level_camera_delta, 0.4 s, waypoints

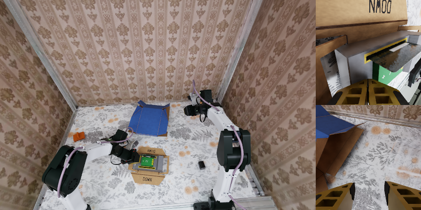R 193 725 615, -35 73 58, 92 14 37, 38. L -123 853 340, 66 74 -7, 74 -67 -8, 0. Camera 896, -1 74 67, 100 1 0

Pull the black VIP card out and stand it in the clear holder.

R439487439501470495499 L497504500501499504500
